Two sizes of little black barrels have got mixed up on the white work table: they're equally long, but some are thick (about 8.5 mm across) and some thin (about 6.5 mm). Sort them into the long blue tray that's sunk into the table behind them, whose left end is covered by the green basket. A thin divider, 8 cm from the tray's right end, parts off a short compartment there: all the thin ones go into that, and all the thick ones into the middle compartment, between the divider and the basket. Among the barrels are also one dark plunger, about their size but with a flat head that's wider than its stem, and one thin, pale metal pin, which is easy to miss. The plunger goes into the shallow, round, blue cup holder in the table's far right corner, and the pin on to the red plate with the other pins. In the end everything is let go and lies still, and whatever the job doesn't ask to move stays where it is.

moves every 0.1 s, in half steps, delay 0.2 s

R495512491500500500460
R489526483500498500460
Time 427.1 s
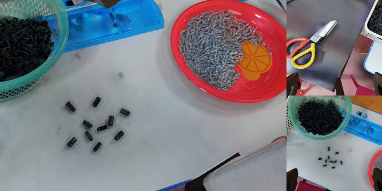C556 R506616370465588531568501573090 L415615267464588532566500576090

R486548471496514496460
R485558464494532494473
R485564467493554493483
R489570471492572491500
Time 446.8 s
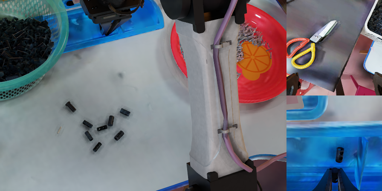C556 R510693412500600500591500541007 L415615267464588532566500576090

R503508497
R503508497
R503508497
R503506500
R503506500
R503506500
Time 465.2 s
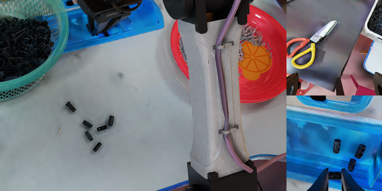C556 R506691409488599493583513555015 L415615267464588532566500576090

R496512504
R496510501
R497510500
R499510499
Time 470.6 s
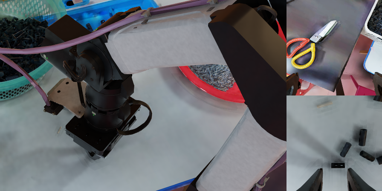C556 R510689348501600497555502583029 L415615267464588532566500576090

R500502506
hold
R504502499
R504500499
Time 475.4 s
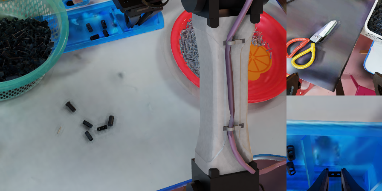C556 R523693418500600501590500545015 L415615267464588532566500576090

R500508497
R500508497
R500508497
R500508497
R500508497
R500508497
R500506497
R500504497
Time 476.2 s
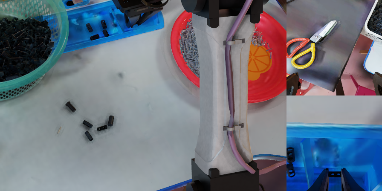C556 R523693418500600502590500544015 L415615267464588532566500576090

hold
hold
hold
R499502499500498500514
R499500499500498500512
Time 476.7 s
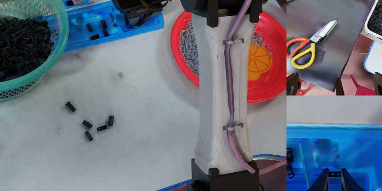C556 R523694418500600501590500544015 L415615267464588532566500576090

R500500500500500500507
hold
hold
hold
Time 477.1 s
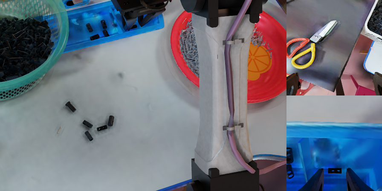C556 R523694418500600501590500544027 L415615267464588532566500576090

R496486498
R493472498500498500500
R492440486500508500500
R492410474501520501500
R484396437504538502500
R477392400506552500500
R475420366503562500500
R475448358503568500500
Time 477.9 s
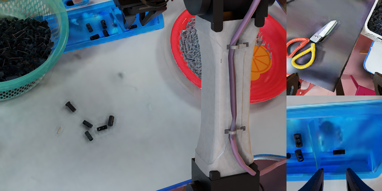C556 R522685409500600500595500531027 L415615267464588532566500576090

R478472367503570500500
R477480381507570502500
R477484400511566503500
R478486410511562503500
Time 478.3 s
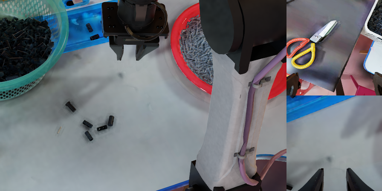C556 R519681384502600495600498502027 L415615267464588532566500576090

R479494423511558503500
R479502432510552504500
R483516450510544504500
R485524464508538506500
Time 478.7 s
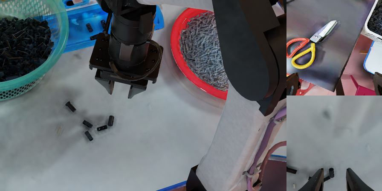C556 R517682367502600496597497476027 L415615267464588532566500576090

R486526486508528506500
R486526500510518507500
R486518511510512507500
R490516513508506506500
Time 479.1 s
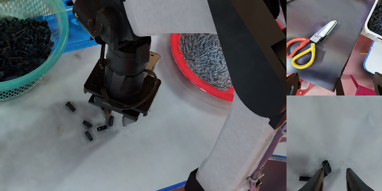C556 R516688361502600497592497462027 L415615267464588532566500576090

R493508510506504503500
R496504507
R496498504
R497498503
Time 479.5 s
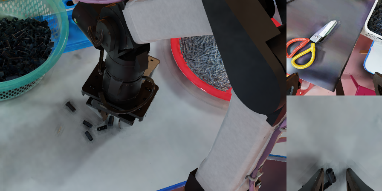C556 R515690362500600499591499459027 L415615267464588532566500576090

R497498503
R497498503
R497498503
R497498503
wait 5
R500498500500498500479
R500498500500498500479
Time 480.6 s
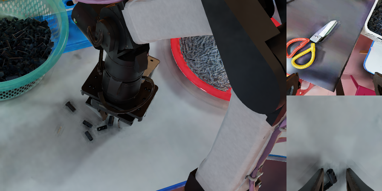C556 R515690362500600499591499459027 L415615267464588532566500576090

R500498500500498500491
hold
hold
hold
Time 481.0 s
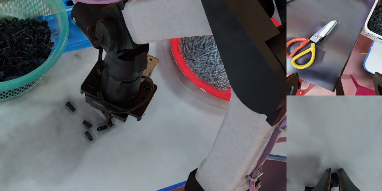C556 R515690363500600500591500459009 L415615267464588532566500576090

R504482502
R504468504500500500500
R502446534497506506500
R496426568497510511500
R488432611494518517500
R486454627485518519500
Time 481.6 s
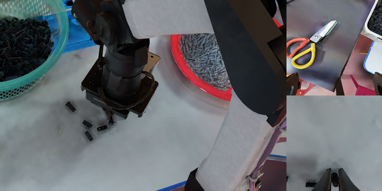C556 R515685367498600500590502456008 L415615267464588532566500576090

R480484624478518521500
R473494617480518522500
R464496604484516524500
R457496597485516525500
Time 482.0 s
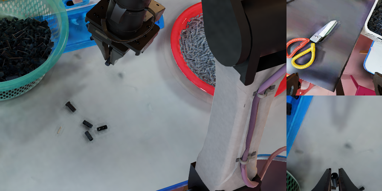C556 R512680391489599497583508444008 L415615267464588532566500576090

R460508583485516522500
R463520571485516519500
R475536546485516517500
R484546529487516515500
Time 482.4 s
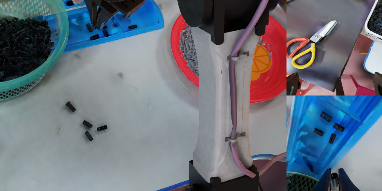C556 R504682408478597494578514439008 L415615267464588532566500576090

R493546515491512511500
R495540515498510510500
R494530514501506507500
R493524507501504507500
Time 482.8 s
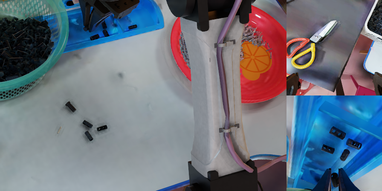C556 R502690411474596490574514434008 L415615267464588532566500576090

R496520504498502504500
R499514501
R500510500
R501506501
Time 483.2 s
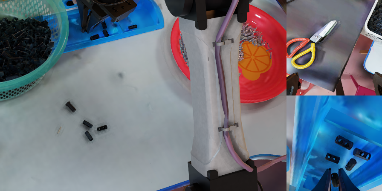C556 R502692412472596491574515434008 L415615267464588532566500576090

hold
hold
hold
hold
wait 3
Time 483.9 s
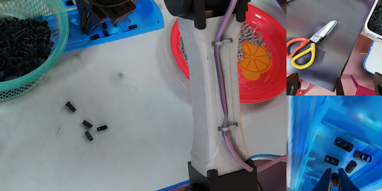C556 R501693411472595490573515434008 L415615267464588532566500576090

R501498504
R500498503
R500498503
R500498503
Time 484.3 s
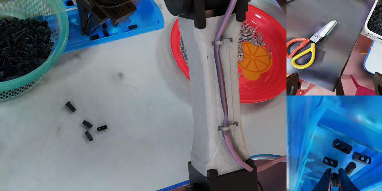C556 R502693411471595490573515433008 L415615267464588532566500576090

R500498503
hold
R500498503
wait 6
R500500500500500500507
R500498500500500500507
R500498500500500500506
hold
hold
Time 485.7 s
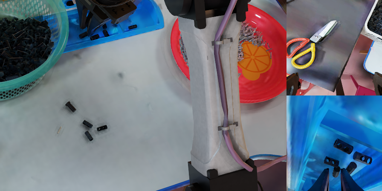C556 R502693412471595490573516433014 L415615267464588532566500576090

hold
R497484497
R494468494
R503436475502504496500
R514408454504510490500
R530404407506516483508
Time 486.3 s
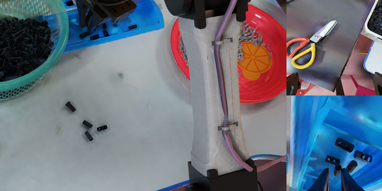C556 R502692411471595490572515433014 L415615267464588532566500576090

R541414372508520476508
R542450350506522472500
R539478352508524470500
R533496369510524473500
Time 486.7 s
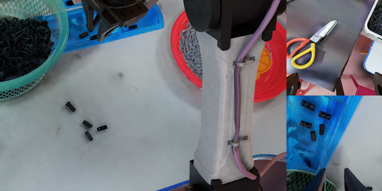C556 R507679393478597492568509427022 L415615267464588532566500576090

R527500383512526475500
R518506400513524476500
R513510410513524479500
R512524428510522482500
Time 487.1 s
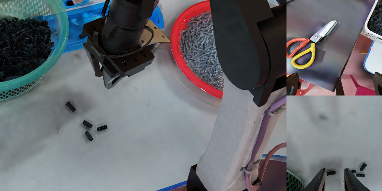C556 R510679370490599495562502421022 L415615267464588532566500576090

R513534444510520485500
R511542471509516489500
R509544486510512493500
R507534502510508496500
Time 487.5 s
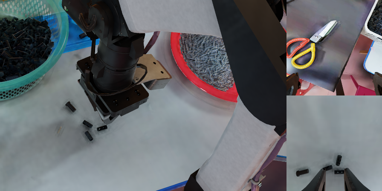C556 R511685358498600495556497417022 L415615267464588532566500576090

R507532504507506496500
R507520502506502494500
R508512500506500494500
R510508496504500496500
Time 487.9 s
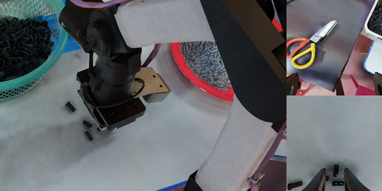C556 R511689359497600498552500415022 L415615267464588532566500576090

R513508493503500494500
R513508490502500493500
R513506490502498493500
R513506490502498493500
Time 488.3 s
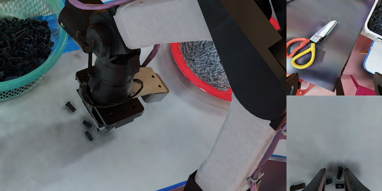C556 R511689360497600499551501414022 L415615267464588532566500576090

R513506490502498493500
R513506490502498493500
R513506490502498493500
R513506490502498493500
R513506490502498493500
R510504493
R507502496
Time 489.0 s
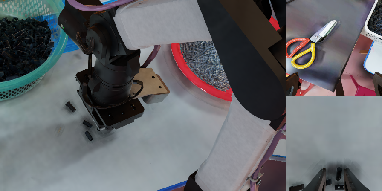C556 R511690359498600499552500414022 L415615267464588532566500576090

R504498499
R503498500
hold
hold
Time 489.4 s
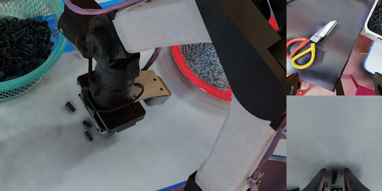C556 R512690359500600500552500414022 L415615267464588532566500576090

R501498499500500500483
R501498499500500500483
R501498499500500500493
hold
hold
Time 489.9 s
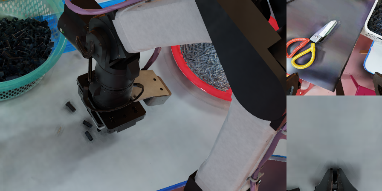C556 R512690359500600500552500414005 L415615267464588532566500576090

hold
R503484503500500500506
R504468504
R508448537
R508432572506498503500
R516440618508496503500
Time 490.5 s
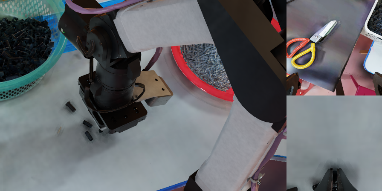C556 R513687359501600499552498414005 L415615267464588532566500576090

R524458635506490500500
R532482644503486497500
R532494646503484497500
R529498644504482499500
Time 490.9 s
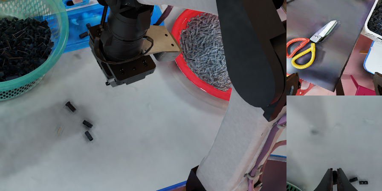C556 R515679381498600505548505413005 L415615267464588532566500576090

R525498645506482500500
R522504633506482500500
R521510624503484500500
R520522605503486500500
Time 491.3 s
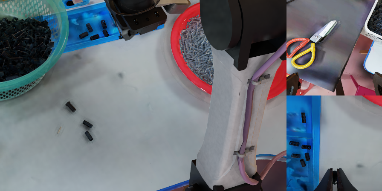C556 R520679405498600509552508415005 L415615267464588532566500576090

R519532592501488501500
R516548565500488500500
R510556551501490501500
R504558533501492501500
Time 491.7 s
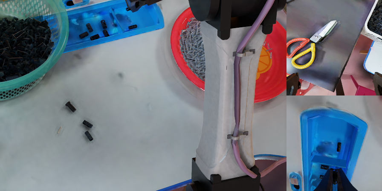C556 R523683420498599510554509417005 L415615267464588532566500576090

R499552528503494503500
R497540525506494503500
R494534520506494503500
R495526515504494504500
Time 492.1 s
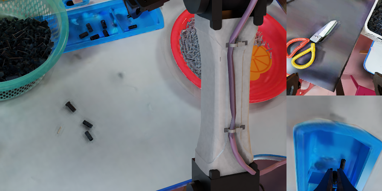C556 R523690421499600508556507418005 L415615267464588532566500576090

R497522511
R497520508
R497520506
R498518504
